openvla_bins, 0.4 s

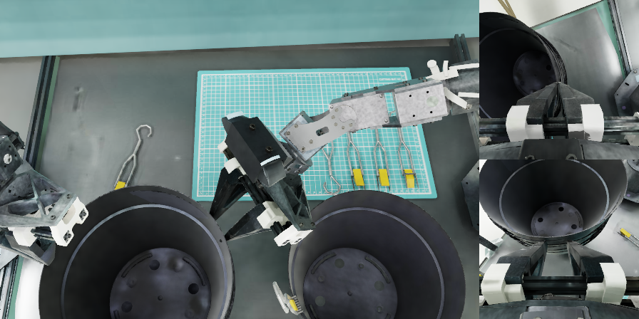R -21 83 575, -68 64 36, -49 -76 42, 29. L -235 113 534, 12 75 65, -95 -10 30, 1. Camera 767, -2 -45 -89

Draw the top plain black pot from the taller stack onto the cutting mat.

128 128 127 128 128 128 128 127 121 115 128 128 128 0
